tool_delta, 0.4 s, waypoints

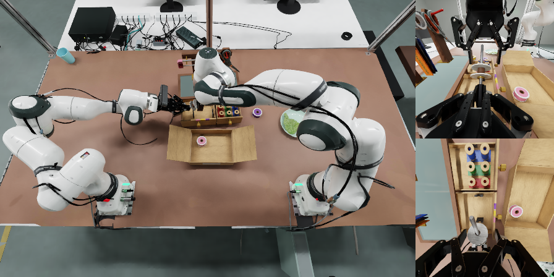R -62 852 538, -16 99 -1, 8 0 -100, 76. L -126 899 542, 90 43 7, 7 0 -100, 17. Camera 1027, -1 93 37, 100 1 0

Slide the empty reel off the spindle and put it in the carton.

R489493516500498501499 L500500500500500500483
